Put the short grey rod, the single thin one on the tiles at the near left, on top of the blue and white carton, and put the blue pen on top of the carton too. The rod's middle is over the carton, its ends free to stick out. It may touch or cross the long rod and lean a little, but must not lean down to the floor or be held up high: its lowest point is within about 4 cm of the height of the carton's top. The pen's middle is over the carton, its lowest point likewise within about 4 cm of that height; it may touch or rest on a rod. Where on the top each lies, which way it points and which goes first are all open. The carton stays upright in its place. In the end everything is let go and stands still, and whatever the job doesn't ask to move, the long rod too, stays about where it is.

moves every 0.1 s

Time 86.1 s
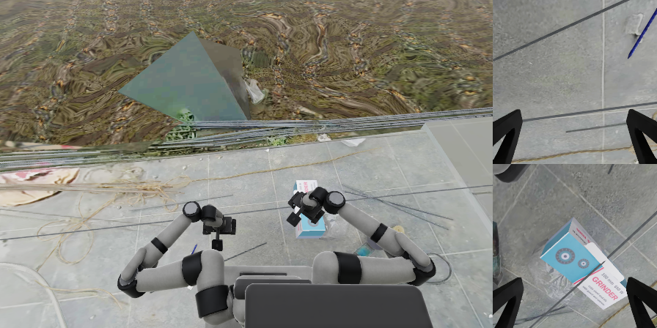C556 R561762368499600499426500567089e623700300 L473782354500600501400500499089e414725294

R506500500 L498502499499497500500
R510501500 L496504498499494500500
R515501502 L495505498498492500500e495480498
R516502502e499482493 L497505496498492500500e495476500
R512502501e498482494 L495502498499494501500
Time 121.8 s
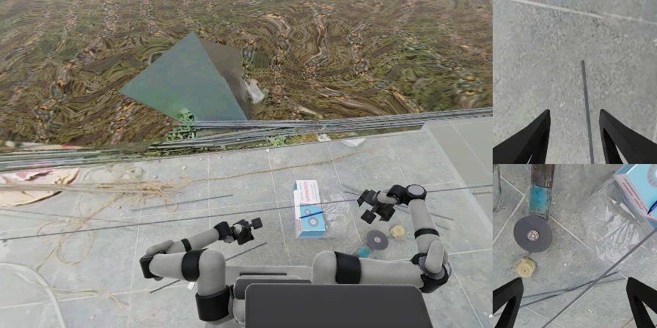C556 R633767372499600499426500567089e624692295 L506814363548586517531501405041e425729308

L488502493
L488502492
L488503493500499500500
L488503493
L493502495
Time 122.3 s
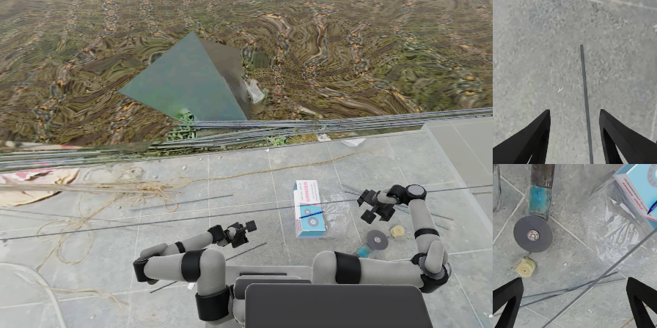C556 R633767372499600499426500567089e624692295 L500815360548586517532501405041e422726304

L492502495
L491501494
L487503493
L487503493500499499500
L487503493
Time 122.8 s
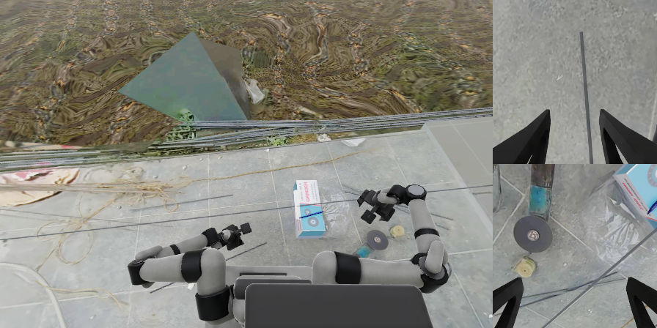C556 R633767372499600499426500567089e624692295 L494816358548586518533501406041e420723301

L487503493
L487502493
L488502493500499500500
L493502495
L493502495
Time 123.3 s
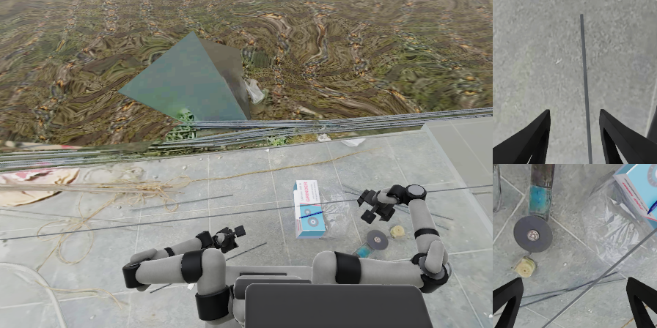C556 R633767372499600499426500567089e624692295 L488817355548586518534501406041e418719298

L491502494
L487503492
L486504493
L486503494
L486503493500499500500
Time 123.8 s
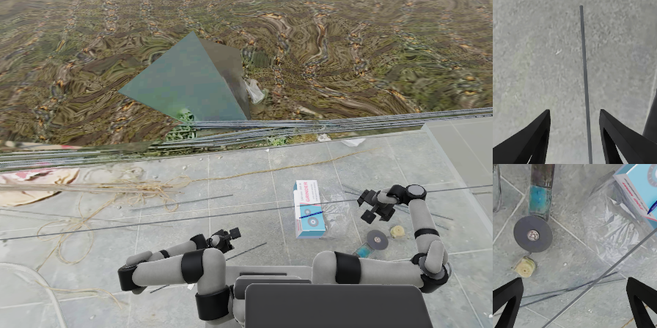C556 R633767372499600499426500567089e624692295 L483817353549585519535501406041e416716296

L485505492
L485505492
L489504495
L488504495
L488504494500499500500
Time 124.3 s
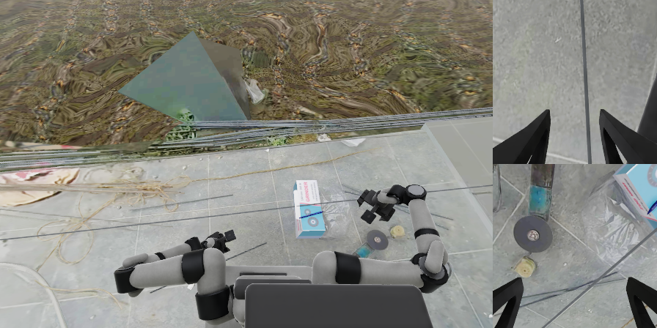C556 R633767372499600499426500567089e624692295 L477818350549585520536501407041e415713294

L483505492
L484505492
L484505493
L484505493
L484505492500499501500
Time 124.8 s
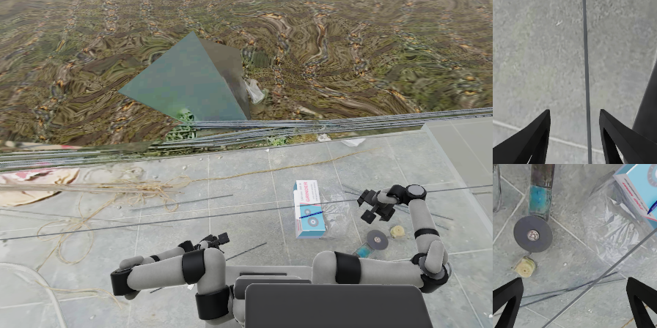C556 R633767372499600499426500567089e624692295 L470819347548585521537501407041e414710292

L484505491
L490504494
L489505495
L488506494
L484507492
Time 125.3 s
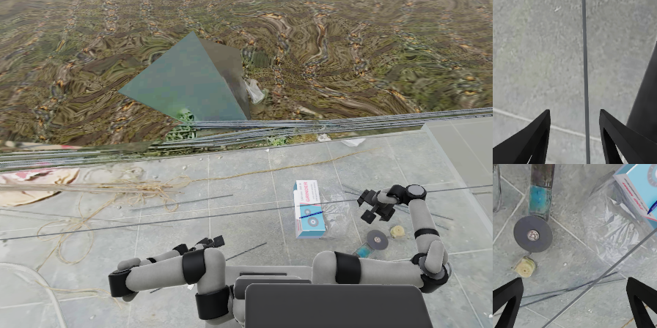C556 R633767372499600499426500567089e624692295 L465821344548585521538501407041e414709290

L484507492499499501500
L486507493
L486507493
L485507493
L485506493
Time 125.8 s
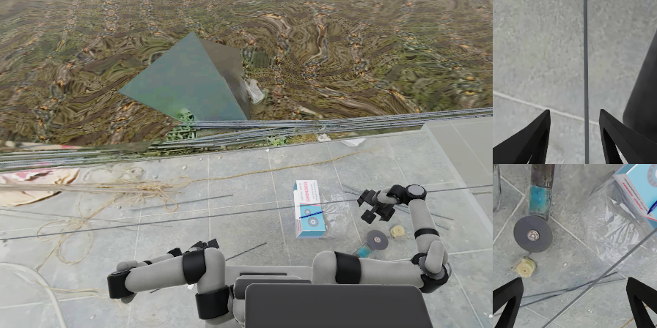C556 R633767372499600499426500567089e624692295 L459823341547586521539501408041e414708289

L490505494
L492507494500500500500
L492510494
L490513493
L491512494
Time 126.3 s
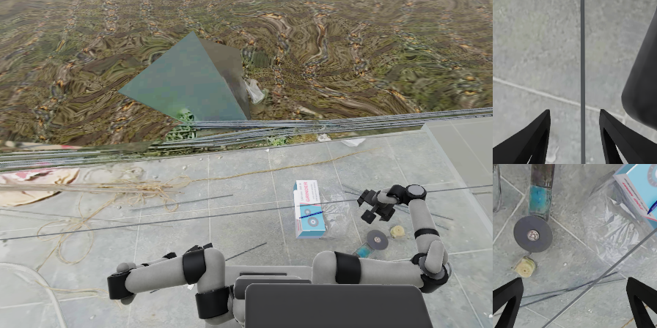C556 R633767372499600499426500567089e624692295 L454828337547586520540500408041e414709289

L491511495
L492512495500500500500
L492512495
L493511496
L495507498
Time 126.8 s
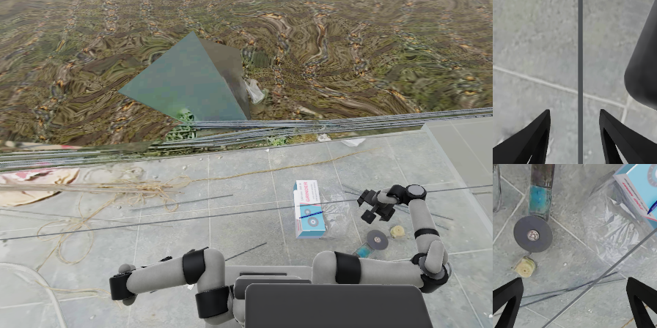C556 R633767372499600499426500567089e624692295 L450833334547586520540499408041e414712288

L497508499
L499510499501500500500
L499511497
L500510497
L499509500
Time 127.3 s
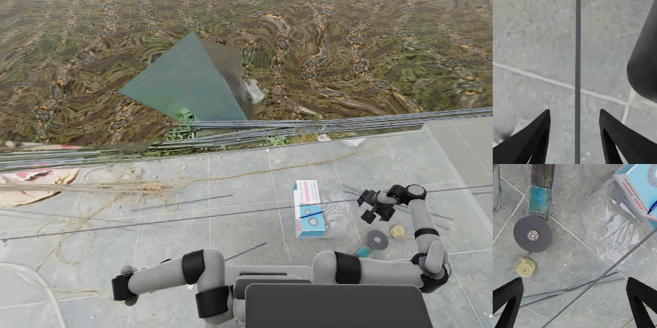C556 R633767372499600499426500567089e624692295 L449837333547586520540499408041e414716289

L498508500
L499508499
L499507499
L500506500
L499506500
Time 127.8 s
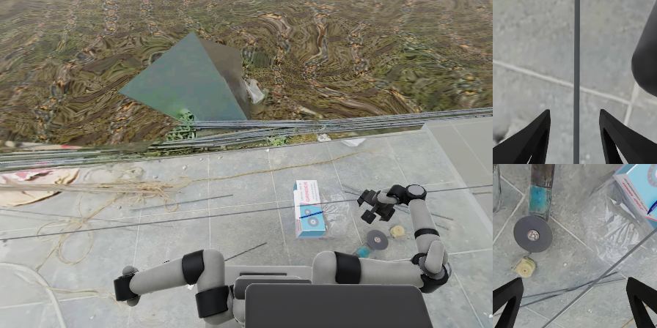C556 R633767372499600499426500567089e624692295 L449840332547586520540500408041e414718289

L499506500
L499506500
L500505500
L499505500
L499506500
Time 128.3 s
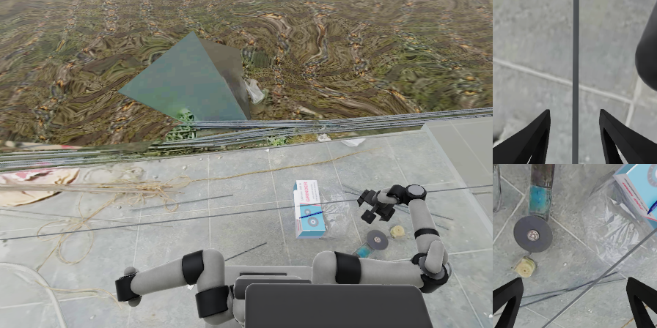C556 R633767372499600499426500567089e624692295 L448842332547586520540500408041e415720289

L499506500
L500505500
L499505499
L499505500
L499504500
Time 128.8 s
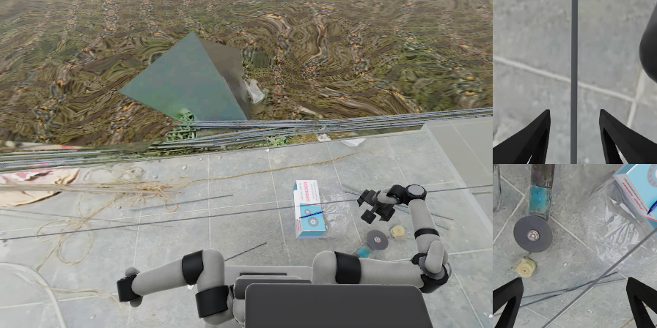C556 R633767372499600499426500567089e624692295 L448844331547586520540499408041e415722289

L500502501
hold
L499501502
hold
hold
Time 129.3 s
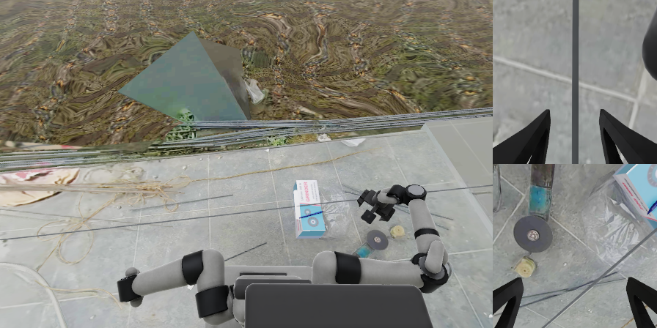C556 R633767372499600499426500567089e624692295 L448845331547586520540500408041e415723289

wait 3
L500502500
L500503500
L501505499
L501504499
L501504499
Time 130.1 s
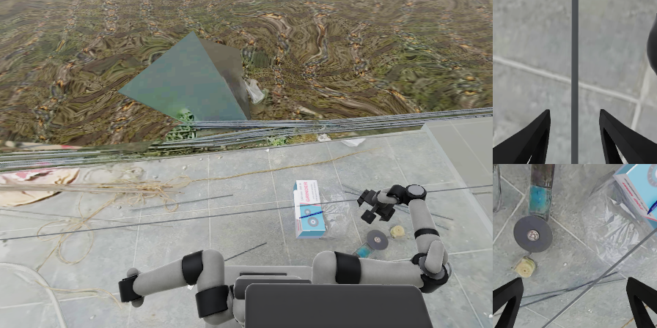C556 R633767372499600499426500567089e624692295 L448846331547586520540500408041e416724289

L500504500
L500504500
L501503499
L500504499500500499494
L500505500500500499494
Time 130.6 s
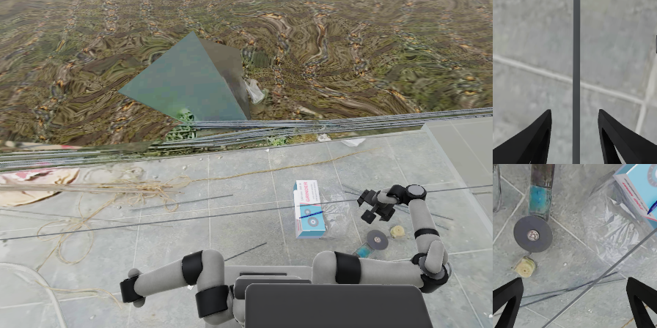C556 R633767372499600499426500567089e624692295 L448848332547586521540501409037e416726289

L500505499
L502503498
L501504499
L501505499
L501503499
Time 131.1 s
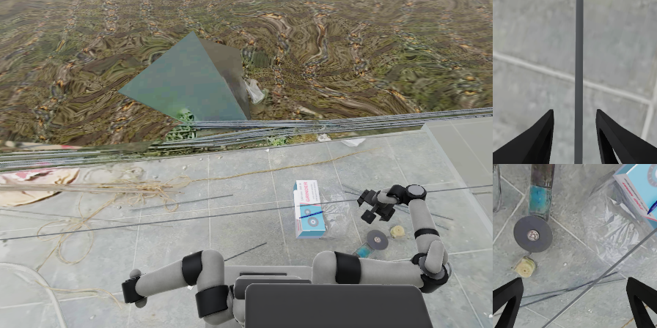C556 R633767372499600499426500567089e624692295 L448850332547586522541501409035e417728289

L502503498500501500493
L501504499500500500493
L500500500
L500500500500500500500
L500499500
L500498499
hold
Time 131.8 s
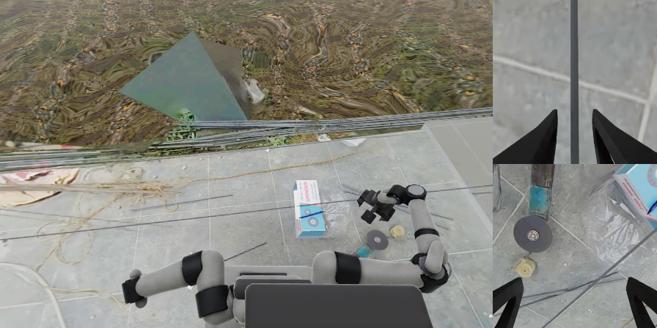C556 R633767372499600499426500567089e624692295 L448850331548585521539501408029e417728289

L500500500500500500471
L501500500500500500471
L499499502500500501487
L499500500500500501495
L500499499500500500495
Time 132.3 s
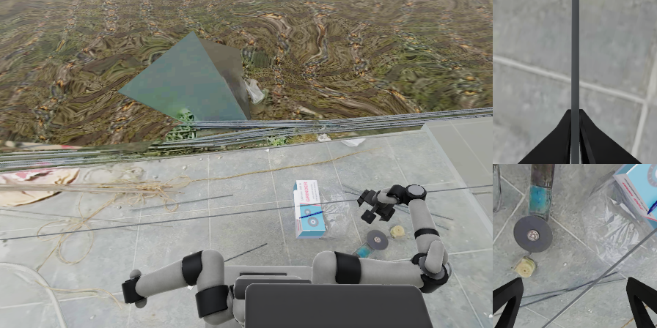C556 R633767372499600499426500567089e624692295 L448850331548585521539501408006e417728288

L500499499499500500495
hold
L502500498
L502500498
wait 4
L500488500
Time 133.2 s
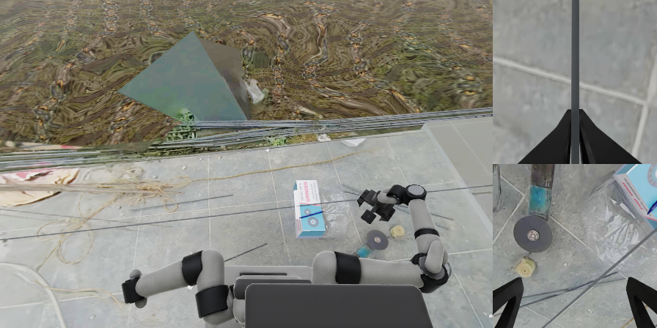C556 R633767372499600499426500567089e624692295 L449850330548585521539500408006e416727289

L500475500
L501463513
L501458528501501501495
L506452538503503501495
L509451536502503501495
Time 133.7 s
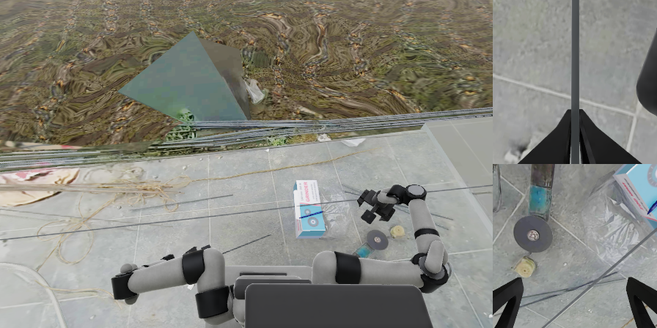C556 R633767372499600499426500567089e624692295 L452831340548585520537501407006e414714289

L514454533500503500495
L519456533500503500495
L518470524501503500495
L513484514
L508493507
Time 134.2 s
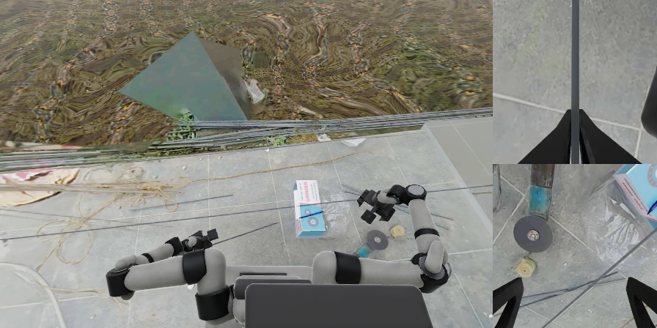C556 R633767372499600499426500567089e624692295 L459816351548586518534501406006e414705291

L511493507500501500495
L514493507
L514491509501502499495
L514491509
L512491509
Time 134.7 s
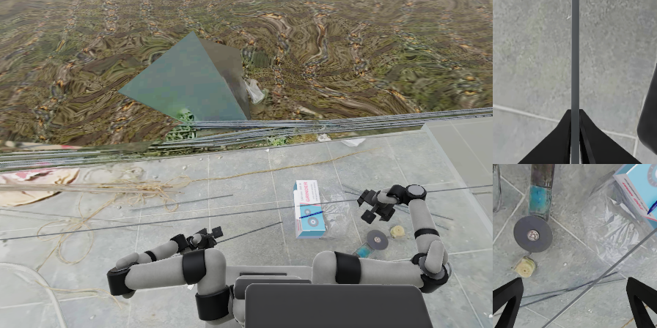C556 R633767372499600499426500567089e624692295 L464814353548586517533500406006e414706292

L514493509501502500495
L515495509
L516496508
L516495508
L515495509502502499495
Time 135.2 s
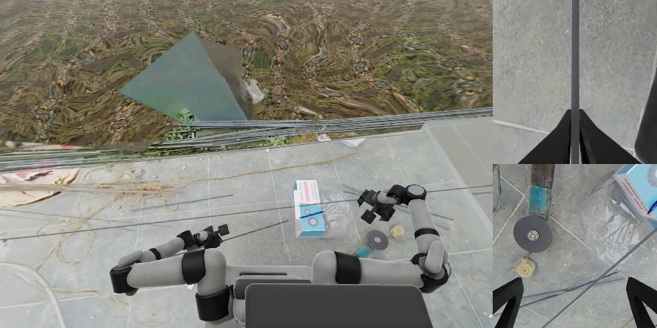C556 R633767372499600499426500567089e624692295 L471812355549586515531499405006e415708294

L516495509
L515496509
L515495509501502500495
L515496508
L515496509
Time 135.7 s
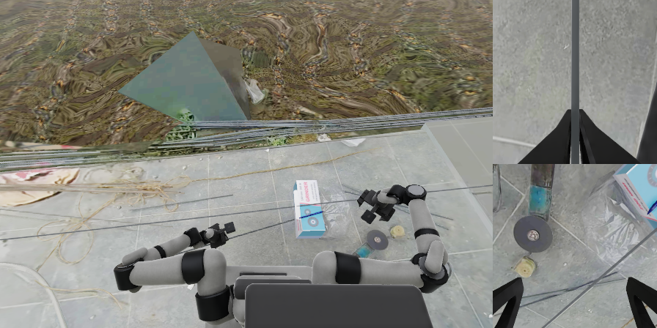C556 R633767372499600499426500567089e624692295 L478812357550586514530499405006e416711296

L516497507
L517497507502502500495
L516497508
L516497508e502513504
L516498507502502500495e502513503
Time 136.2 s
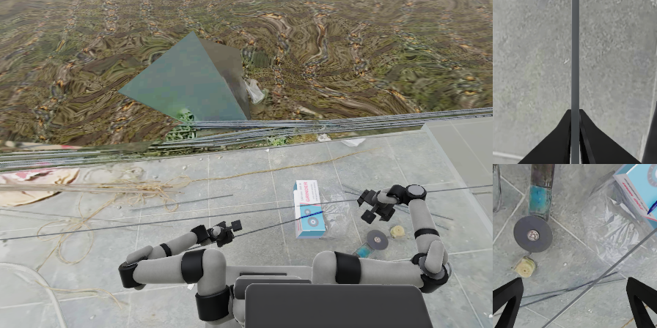C556 R633767372499600499426500567089e624692295 L485811360549586515528501404006e417716299

L516498506
L516501502
L517500503
L518499504500502499495
L517499505
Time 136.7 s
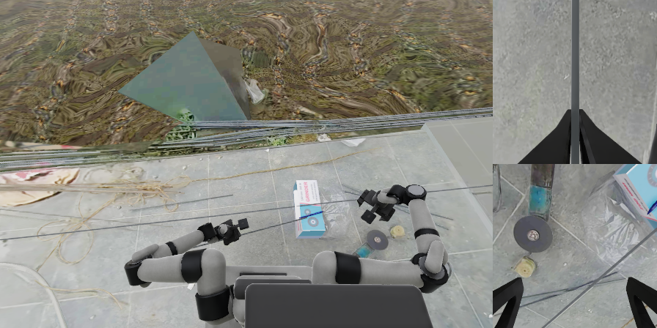C556 R633767372499600499426500567089e624692295 L493811362550585514527500404006e419721301

L515500505
L514500505501502500495
L514500505
L513501506
L513501506
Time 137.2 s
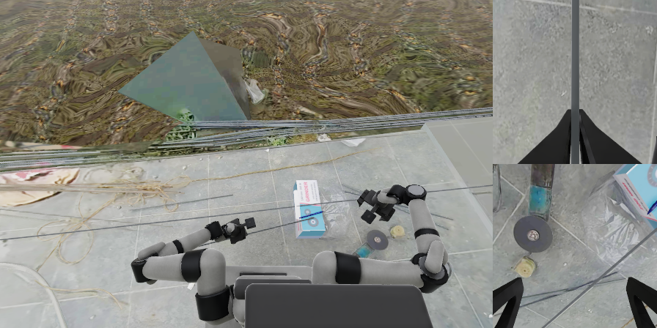C556 R633767372499600499426500567089e624692295 L501811363551585513525500403006e422725304

L514500506501501501495
L514499506
L514499507
L514500507501502500495
L514500507
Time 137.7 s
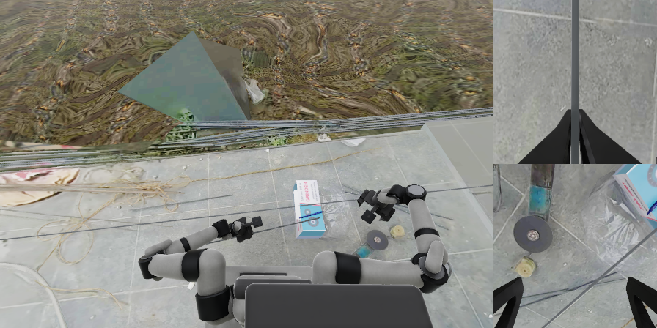C556 R633767372499600499426500567089e624692295 L508811365551585512523500403006e425730308

L514500507
L514500506
L514500506501501501495
L514500506
L514499507501501500495
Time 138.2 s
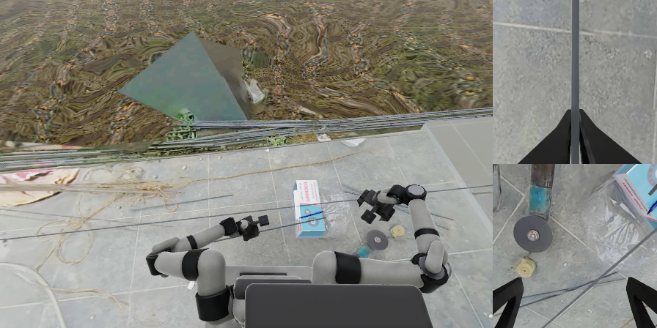C556 R633767372499600499426500567089e624692295 L516811366551585511522500402006e430734312

L514500506
L514500506501502500495
L515500506
L514499507
L514499506
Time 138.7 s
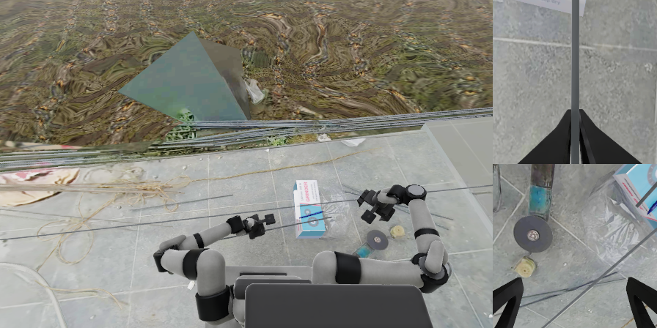C556 R633767372499600499426500567089e624692295 L523811368552585510521499402006e434737315

L515499506501501501495
L515500506
L515499507502502500495
L514499507
L514500506e512509505
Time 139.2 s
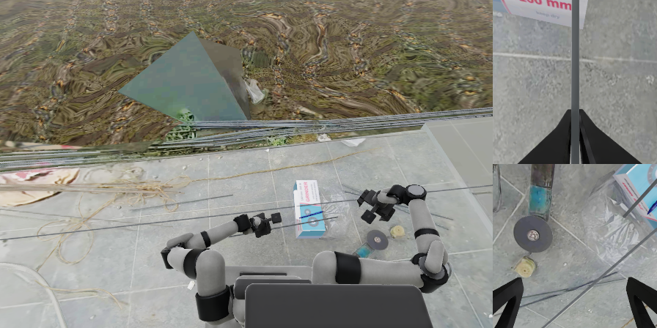C556 R633767372499600499426500567089e624692295 L530811370551585510519501402006e440740318

L515499506e513509505
L516499506500501499495
L514501505
L514501506501501501495
L516500506
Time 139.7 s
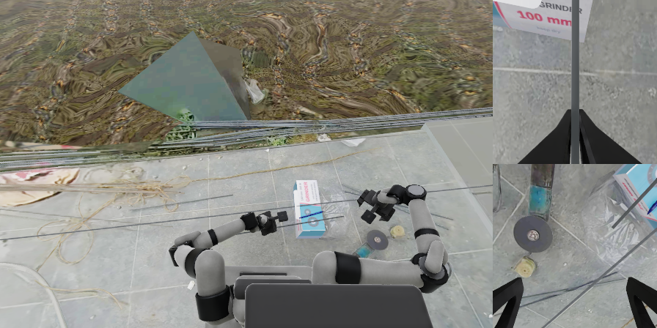C556 R633767372499600499426500567089e624692295 L537811372551585510518501402006e445743321

L516499505
L516500503500502500495
L515501504
L515500505
L515499506
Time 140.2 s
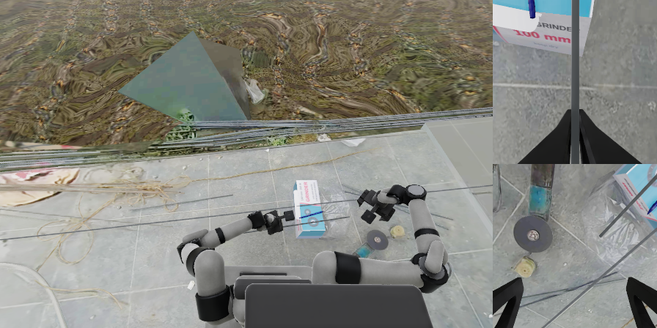C556 R633767372499600499426500567089e624692295 L544812373551585509516500401006e452745324

L515498506501501500494
L515499506
L515499506501502500495
L516499505
L515499505
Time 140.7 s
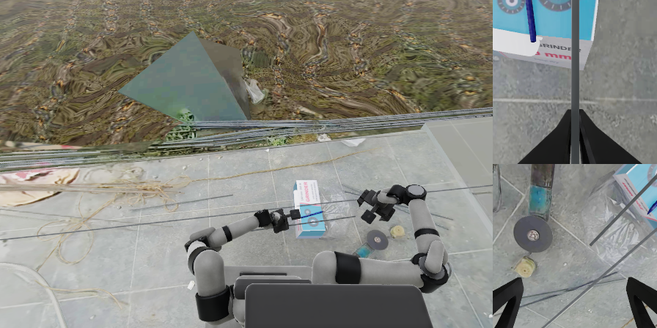C556 R633767372499600499426500567089e624692295 L551812375552585508515500401006e458746326

L516499505
L516499505501502500495
L516499505
L515498505
L516498505
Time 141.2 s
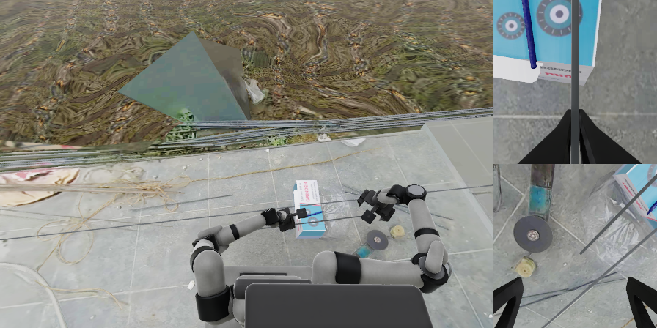C556 R633767372499600499426500567089e624692295 L559812376552585507513500401006e465746328

L516499505501502500495
L516500505
L516499506
L518498505
L518498505501502499495
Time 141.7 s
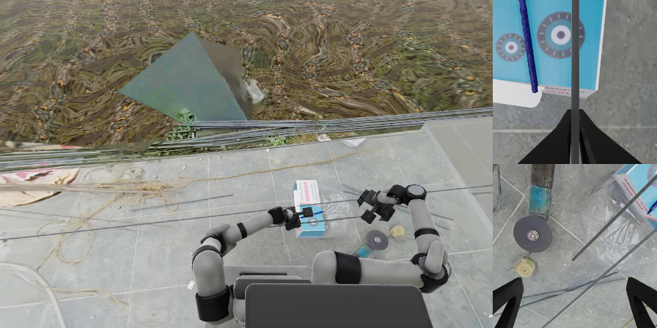C556 R633767372499600499426500567089e624692295 L565813378551586506512500401006e472746330

L517499504
L515499505
L511498504
L509501502500502499495
L507505503
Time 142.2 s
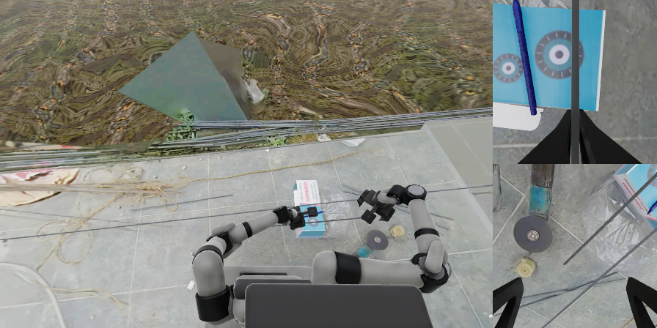C556 R633767372499600499426500567089e624692295 L570814379551586505510500401006e477746331

L507506504
L508504503
L508503502
L507503503
L506504503
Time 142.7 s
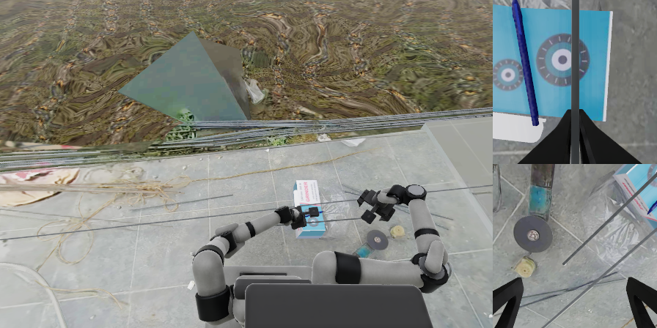C556 R633767372499600499426500567089e624692295 L572816380551586506510501400006e481746331

L506503503
L506502502
L506502502
L505502503
L505502503
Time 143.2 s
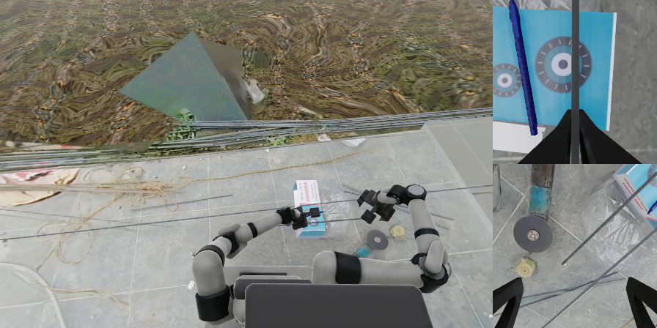C556 R633767372499600499426500567089e624692295 L574818380551586506510501400006e483746331

L505502503501501500495
L506502502
L506502502
L506502501
L505502502
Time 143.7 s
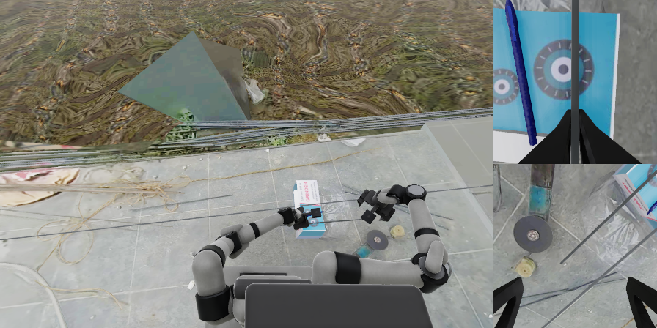C556 R633767372499600499426500567089e624692295 L575820381550586506509501400006e486746331

L505502502
L504500502
L503499502
L502498502
L502498502
L502499502
L501499501
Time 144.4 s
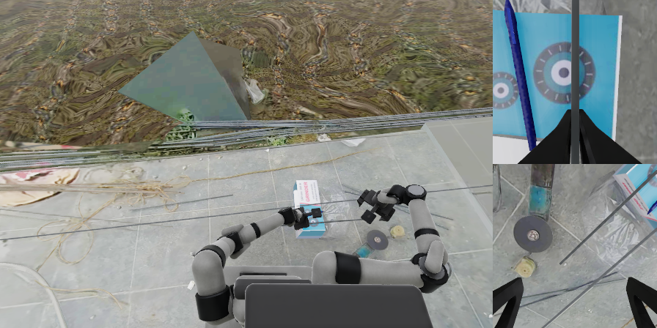C556 R633767372499600499426500567089e624692295 L576821381551586506509501400006e487746331

L501499501
hold
hold
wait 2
L500502500
L500504500
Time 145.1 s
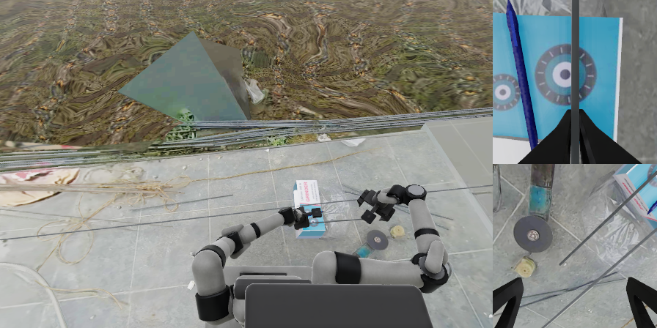C556 R633767372499600499426500567089e624692295 L576821381551586506509502400006e487746331

L500503500
L501503500
L502503500
L501503499
L501503499
